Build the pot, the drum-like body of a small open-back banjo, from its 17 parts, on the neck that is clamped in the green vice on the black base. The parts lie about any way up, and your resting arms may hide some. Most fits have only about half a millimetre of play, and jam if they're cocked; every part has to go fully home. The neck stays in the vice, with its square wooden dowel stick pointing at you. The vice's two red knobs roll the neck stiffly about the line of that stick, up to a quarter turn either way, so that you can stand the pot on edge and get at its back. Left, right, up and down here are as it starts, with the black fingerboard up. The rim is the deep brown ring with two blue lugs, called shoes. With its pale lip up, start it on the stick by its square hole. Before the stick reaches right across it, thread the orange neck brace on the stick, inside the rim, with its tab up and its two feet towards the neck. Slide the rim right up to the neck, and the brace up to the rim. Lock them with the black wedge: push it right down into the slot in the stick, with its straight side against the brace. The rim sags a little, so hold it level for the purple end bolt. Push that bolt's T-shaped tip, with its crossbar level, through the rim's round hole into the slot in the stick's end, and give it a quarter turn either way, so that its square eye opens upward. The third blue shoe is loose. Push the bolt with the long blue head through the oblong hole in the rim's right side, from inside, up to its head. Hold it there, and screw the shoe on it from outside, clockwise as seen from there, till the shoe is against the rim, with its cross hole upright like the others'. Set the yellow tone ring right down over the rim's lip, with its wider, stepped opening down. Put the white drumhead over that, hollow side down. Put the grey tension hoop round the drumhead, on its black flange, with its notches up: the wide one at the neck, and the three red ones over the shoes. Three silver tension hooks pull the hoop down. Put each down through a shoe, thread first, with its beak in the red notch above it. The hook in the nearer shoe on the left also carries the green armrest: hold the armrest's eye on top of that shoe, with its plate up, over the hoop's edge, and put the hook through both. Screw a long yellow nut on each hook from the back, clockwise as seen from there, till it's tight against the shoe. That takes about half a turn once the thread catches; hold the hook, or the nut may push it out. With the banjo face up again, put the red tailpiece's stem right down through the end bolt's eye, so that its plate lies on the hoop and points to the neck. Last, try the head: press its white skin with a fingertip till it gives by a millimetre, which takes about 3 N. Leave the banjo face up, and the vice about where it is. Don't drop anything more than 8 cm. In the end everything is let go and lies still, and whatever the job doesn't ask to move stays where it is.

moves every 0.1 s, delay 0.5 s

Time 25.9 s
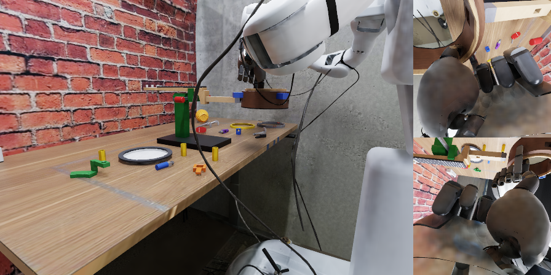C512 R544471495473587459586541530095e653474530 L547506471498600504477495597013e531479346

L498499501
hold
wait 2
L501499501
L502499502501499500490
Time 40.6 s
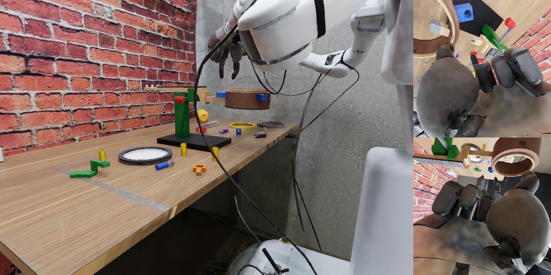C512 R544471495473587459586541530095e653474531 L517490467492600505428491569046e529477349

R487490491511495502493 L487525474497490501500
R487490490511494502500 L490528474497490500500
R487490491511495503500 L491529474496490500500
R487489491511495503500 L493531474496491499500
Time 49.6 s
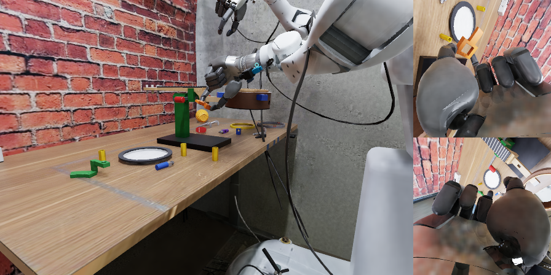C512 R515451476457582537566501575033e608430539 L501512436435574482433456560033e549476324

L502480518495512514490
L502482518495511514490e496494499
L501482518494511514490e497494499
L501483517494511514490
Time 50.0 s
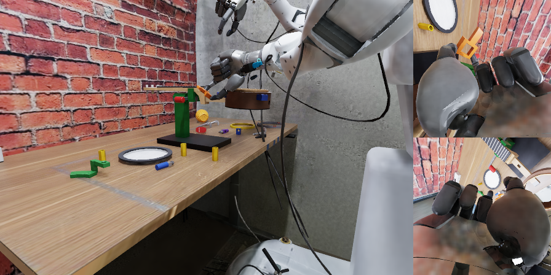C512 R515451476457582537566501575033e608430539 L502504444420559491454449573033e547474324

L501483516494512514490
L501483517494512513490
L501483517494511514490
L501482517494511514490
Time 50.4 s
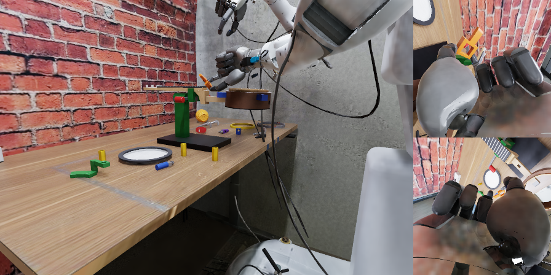C512 R515451476457582537566501575033e608430539 L503497452409542501478449583033e544470324

L502484517493512513490
L502483517493512513490e496494501
L502482517494512514490e497496501
L502483515494512513490
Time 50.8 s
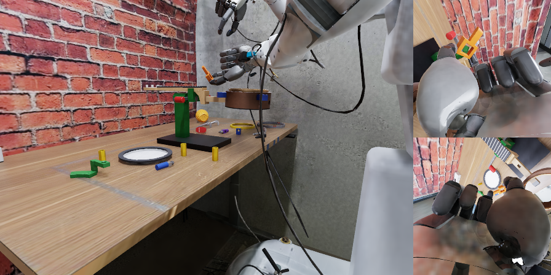C512 R515451476457582537566501575033e608430539 L504491458404525514501454589033e541466324

L502485515493512512490
L502482515493512513490
L502482515494512513490e494496504
L503481514494513512490e494497504
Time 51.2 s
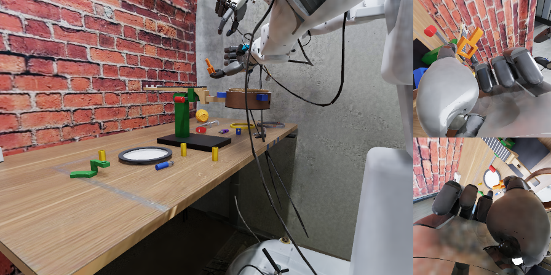C512 R515451476457582537566501575033e608430539 L506486466405510529525466591033e538462325

L503481514493513511490
L503480513493513511490
L503478513494513511490
L501484508497507507490
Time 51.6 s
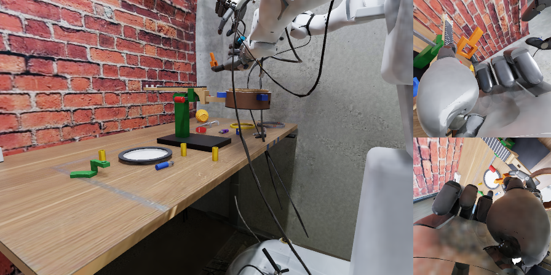C512 R515451476457582537566501575033e608430539 L508480472411498546546481587033e535459326

L498491503500502503490e499504503
L499497501e501506501
hold
hold
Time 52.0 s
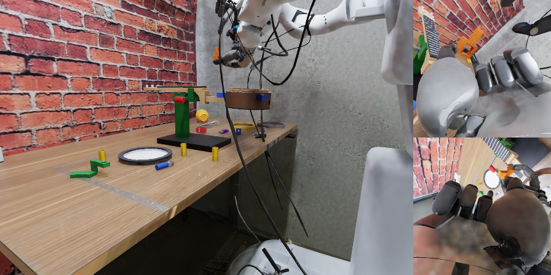C512 R515451476457582537566501575033e608430539 L511474478425492565565500576033e532457328

hold
hold
R496509504
R492516508499500501500
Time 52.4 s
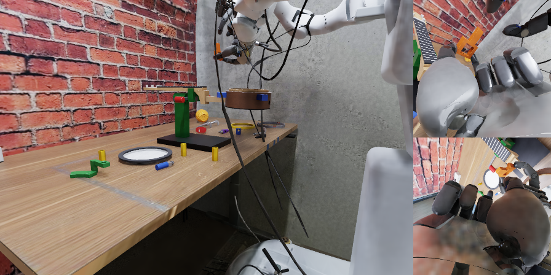C512 R515451476457582537566501575033e608430539 L511472479426490567567501574033e531457329

R493517508
R495514506498500500500
R495511505
R496511506498501500500
R497509504
R498505503
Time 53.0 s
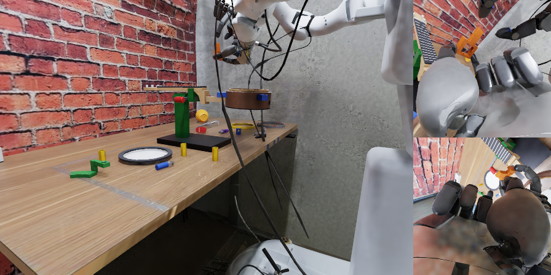C512 R513454478456581537566502575033e608432539 L511472479426490567567501574033e531457329

R498504502
R497505503
R497507503499500501500
R497507503
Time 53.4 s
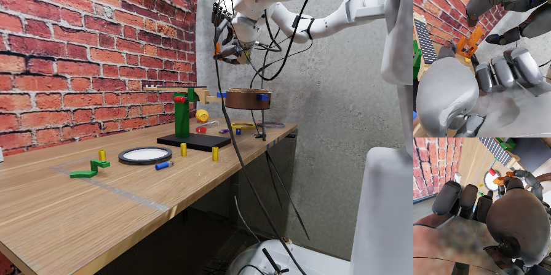C512 R512458479455582536566504575033e609435539 L511472479426490567567501574033e531457329

R499505502
hold
hold
hold
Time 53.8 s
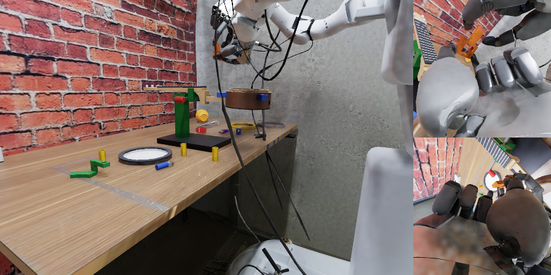C512 R511460481455582536567504574033e609437539 L511472479426490567567501574033e531457329

R500500500500500500466
R500500500500500500466
R500499500500500500492
R500499500499500500492
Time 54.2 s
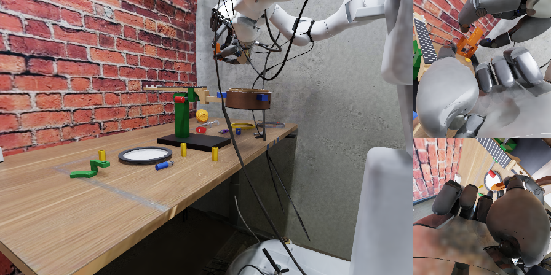C512 R510462481455582535567505574033e610438539 L511472479426490566567501574033e531457329

R500499500499500500492
hold
hold
hold
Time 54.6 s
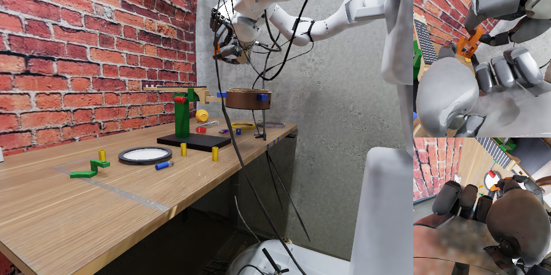C512 R510462481455582535567505574011e610438539 L511471479426490566567501575034e531457329

hold
L500500500500500500526
L500500500500500500526
L500500500500500500520
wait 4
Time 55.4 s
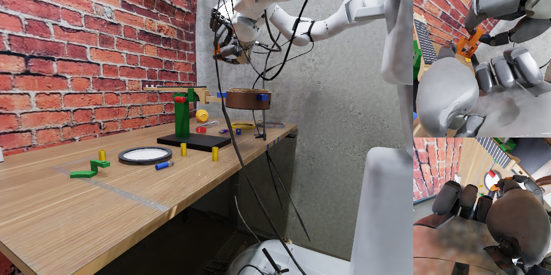C512 R510462481455582534567506574011e610438539 L511471479426490566567501574042e531457329

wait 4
L507501493
L513502488
L516502487
L510501492e508501493
L507500494e509507494
L507500494
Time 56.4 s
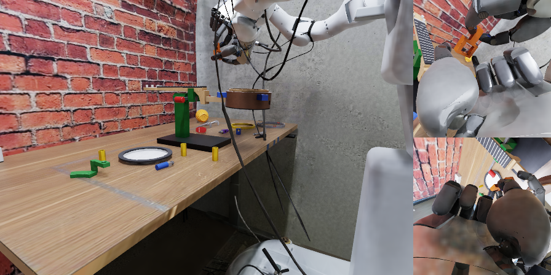C512 R510462481455582534567506574011e610438539 L511472478426490566567501575053e531457328

L508500494
L507500494
L506500495e509508495
L506500495e511515495
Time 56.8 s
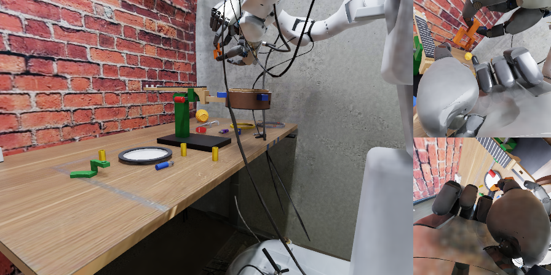C512 R510462481455582534567506574011e610438539 L515472474426490566567501574053e534453324

L506500495
L504499496
L502499498e505509499
Le504511500
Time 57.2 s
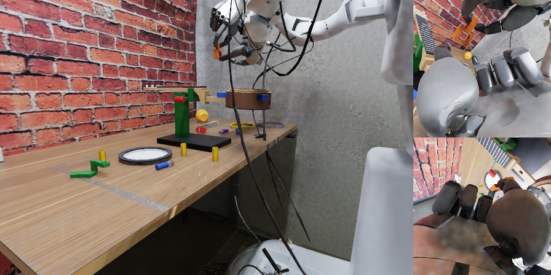C512 R510462481455582534567506574011e610438539 L518473472426490567567502574053e537452322

hold
hold
hold
hold
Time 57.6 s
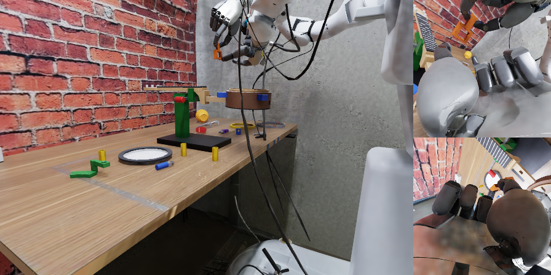C512 R510462481455582534567506574011e610438539 L520473471426490567567502574053e540455321

hold
L497503498500497493500
L494506496500493485500
L493507495500492483500e508526504
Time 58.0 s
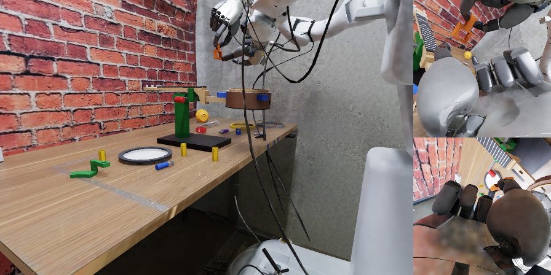C512 R510462481455582534567506574011e610438539 L520473470426490566567501575053e541458321

L493506495500492483500e509528505
L493505494500492483500
L491504494500492484500
L490504494500491484500
L489504494500491483500
L491504494500492484500
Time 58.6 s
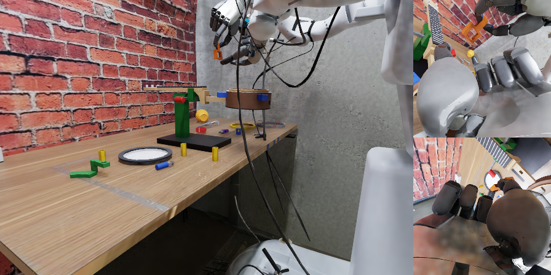C512 R510462481455582534567506574011e610438539 L518476469420506560559489580053e542462321

L489504493500491484500
L490504493499491484500
L490503493499491484500
L490503494500491484500
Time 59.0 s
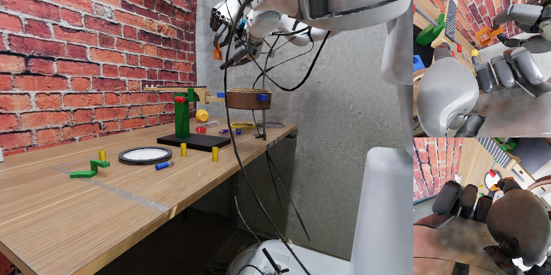C512 R510462481455582534567506574011e610438539 L516479466418527550545477586053e544468323

L490503494500491483500
L490503494500492483500
L489501494500492484500
L489501495500491484500
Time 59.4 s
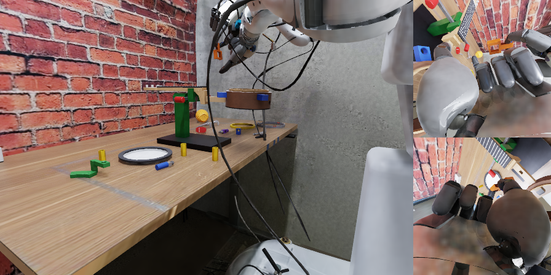C512 R510462481455582534567506574011e610438539 L514482463421547540528469591053e544471325

L490500496500491483500
L491501497500492483500
L491501497500493483500
L491501498499493482500
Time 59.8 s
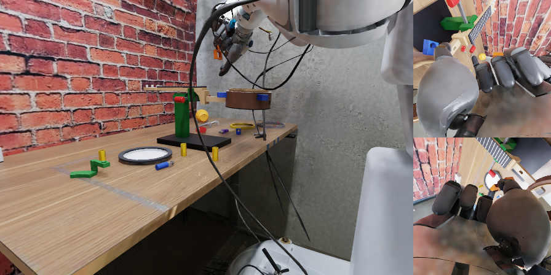C512 R510462481455582534567506574011e610438539 L512484461431566531509465593053e542472327

L491500498499493482500
L491499498499493483500
L492500498499493483500
L492500499499493482500
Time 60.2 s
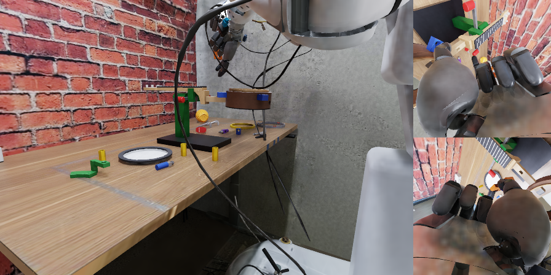C512 R510462481455582534567506574011e610438539 L509485459446581524490465593053e540472328

L492499500499493482500
L492498500498494482500
L493498500498495482500
L492498500498495482500
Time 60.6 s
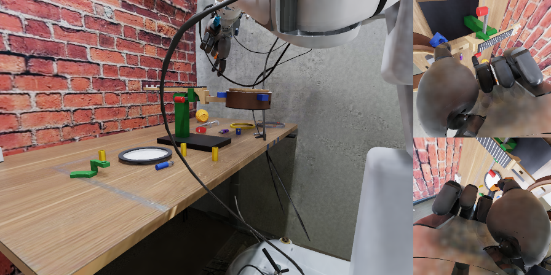C512 R510462481455582534567506574011e610438539 L507485458467592519473472592053e537472331

L493499500498494482500
L493499500498495482500
L494498500497496482500
L493498500497495482500
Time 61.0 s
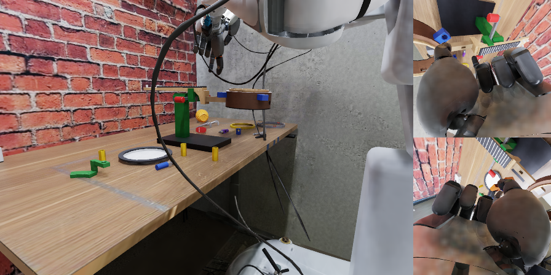C512 R510462481455582534567506574011e610438539 L505485457491598515459483590053e534471334

L493497500497495482500
L494498499497496481500
L494498499497497481500
L495499500498498489500
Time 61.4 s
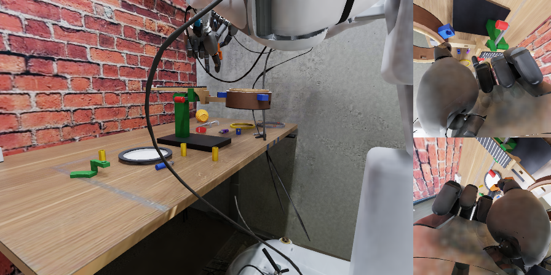C512 R510462481455582534567506574011e610438539 L503485457516598512451497587053e531471338

L497499501499499497500e496494500
Le498494497
hold
hold
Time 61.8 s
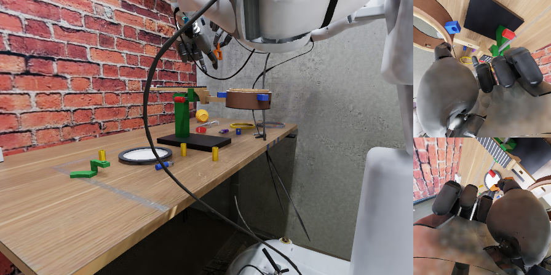C512 R510462481455582534567506574011e610438539 L502484456540591510447515584053e528471343

hold
hold
R510507492503497501492
R521514484505495502492
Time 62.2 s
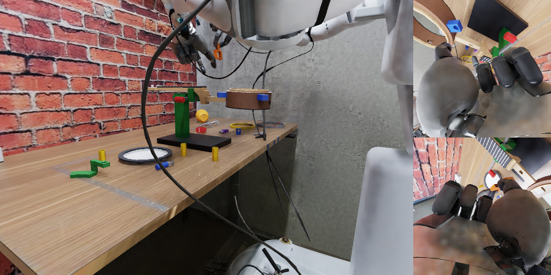C512 R510462481455582534567506574011e610438539 L501484456546588509447519583053e526470344

R528518478505494503492
R520513484503496502492
R520513484503496502492
R522516483503496503492
R528520479504495503492
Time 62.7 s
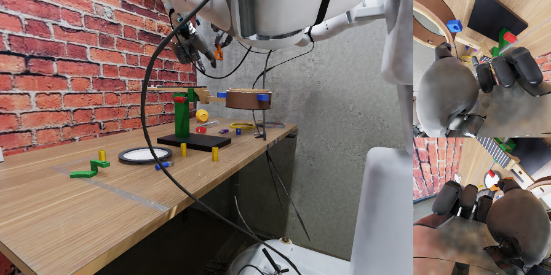C512 R512463480453581535565504576011e611439540 L501484456546588509447519583053e526470344

R520514484502496502492
R518517485502496501492
R518522486502497502492
R523528482502496502492
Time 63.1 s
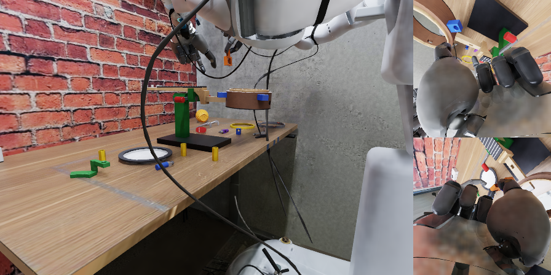C512 R521469473448577537560502580011e616442541 L501484456546588509447519583053e526470344

R517519487501497501492
R510523492
R504528496
R506524496
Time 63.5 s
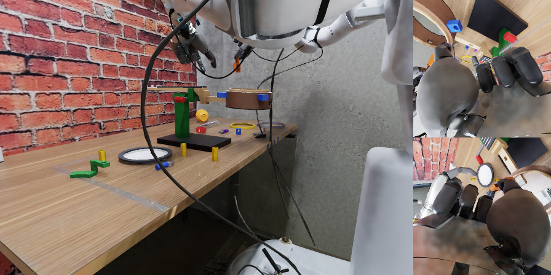C512 R528475468444573538556500583011e621447541 L501484456546588509447519583053e526470344

R505521496
R501520498
R502521498
R503513498
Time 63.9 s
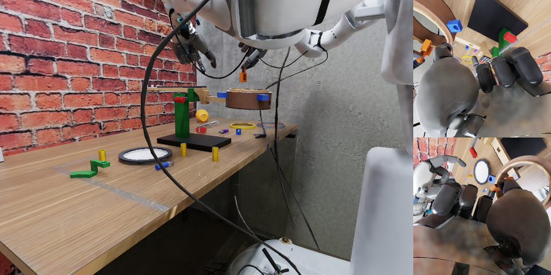C512 R533484464441571538554500584011e625452541 L501484456546588509447519583053e526470344

R502511498
R501511499
R502511498
R502510498
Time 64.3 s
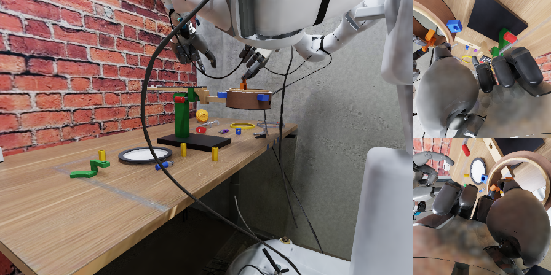C512 R534492464441571538554500584011e628456540 L501484456546588509447519583053e526470344

R501509498e504509497
R501509499
R501508499
R500506499
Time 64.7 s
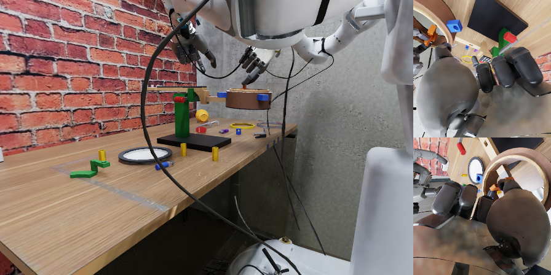C512 R534497463441572538554500584011e630459539 L501484456546588509447519583053e526470344

R500503499
hold
hold
hold
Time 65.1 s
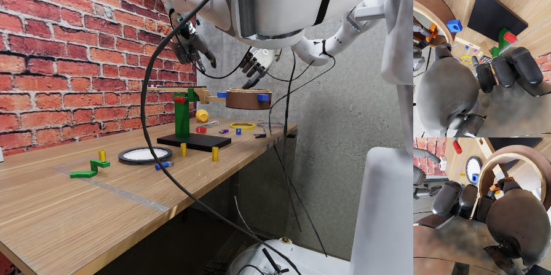C512 R534500463441572538554500584011e630461538 L501484456546588509447519583053e526470344

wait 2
R499501500500499501492
R498503501
R498504502500500501492
R498504503
R499503502
hold
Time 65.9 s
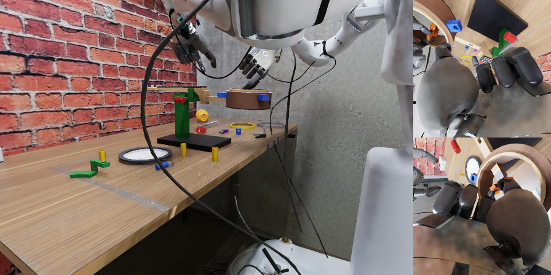C512 R534501463441572537553500585011e631462538 L501484456546588509447519583053e526470344

hold
hold
hold
R500499501
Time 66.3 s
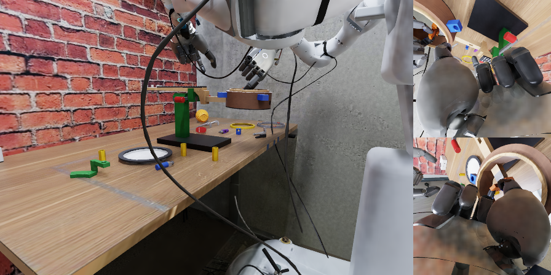C512 R534503463440571537553501585011e632463538 L501484456546588509447519583053e526470344

R500499502501500501492
hold
hold
hold
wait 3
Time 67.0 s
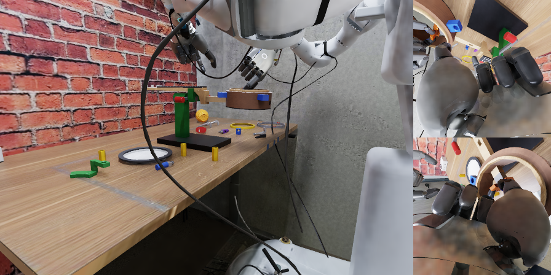C512 R533503464440570538553501585011e632463538 L501484456546588509447519583053e526470344

hold
R498500500
R497500500499500499492
R497500500
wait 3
R500501500
R499501501
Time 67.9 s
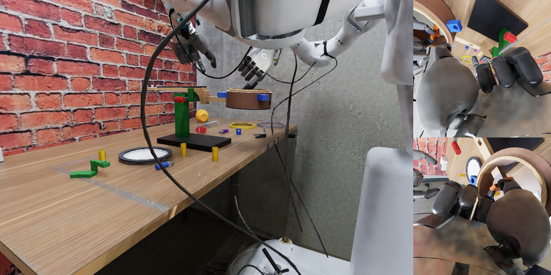C512 R533503464440571537553501585011e632463538 L501484456546588509447519583053e526470344

R499501501
hold
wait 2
R499500501
R497500502
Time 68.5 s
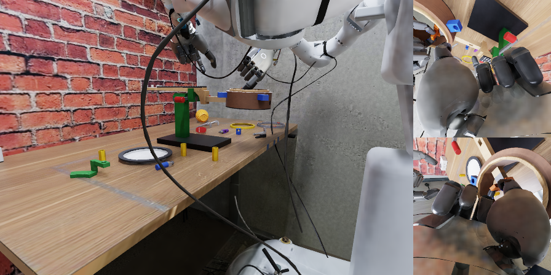C512 R532503464440571537553501585011e631463538 L501484456546588509447519583053e526470344

R496500503
R495500503
R496499503
R496499503
R495500504
R494500505
R495500503
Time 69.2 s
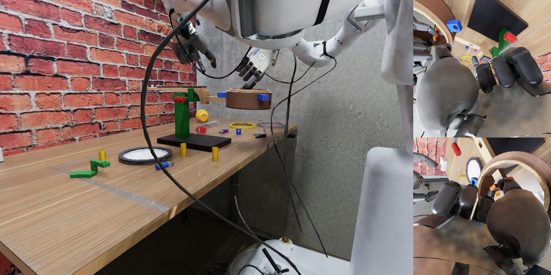C512 R531503465440571537553501585011e631463538 L501484456546588509447519583053e526470344

R495500503
R496500503
R496499503
R496499503
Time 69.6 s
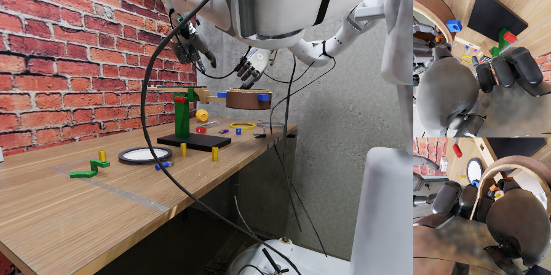C512 R530503466440571537553501585011e630462538 L501484456546588509447519583053e526470344

R495500504
R497500503
R499500502
R500500501
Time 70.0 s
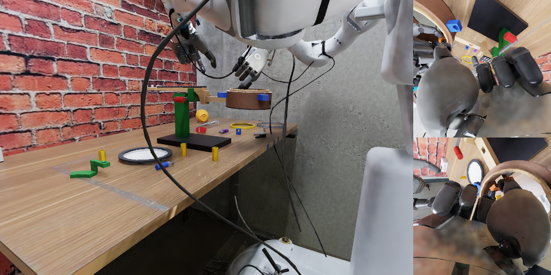C512 R528503467440571537553501585011e629462538 L501484456546588509447519583053e526470344

hold
R496500503
R493500505
R491500506
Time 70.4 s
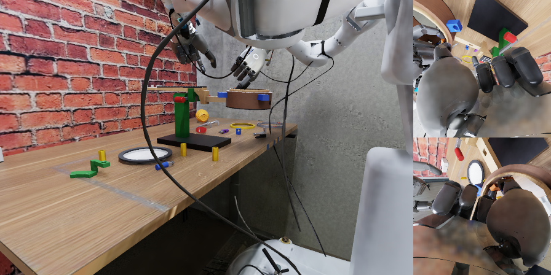C512 R527503468440571537553501585011e629462538 L501484456546588509447519583053e526470344

R490499507
R490499508501501501493
R490500508
R490500507
R490500508
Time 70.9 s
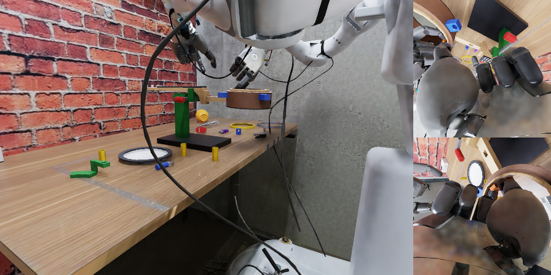C512 R526503469440571536553501585011e628462538 L501484456546588509447519583053e526470344

R490499508
R490499508
R489499508
R490500508
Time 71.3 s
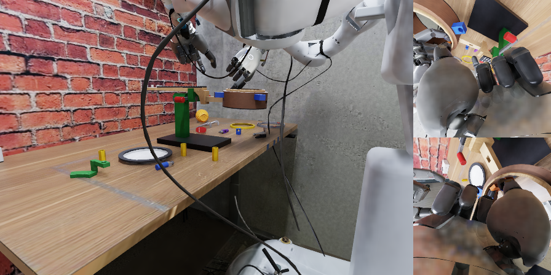C512 R523503471440571537553501585011e626462537 L501484456546588509447519583053e526470344

R490500508
R490500508
R489499508
R490499508
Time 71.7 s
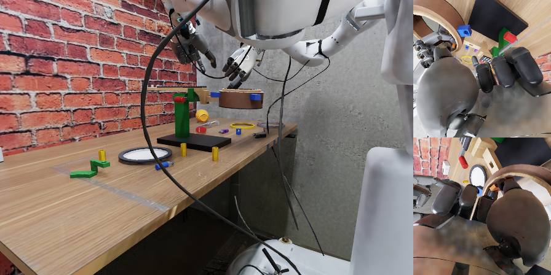C512 R519503473440571537553501585011e624461537 L501484456546588509447519583053e526470344

R490499508
R490500508
R490500509
R490499508
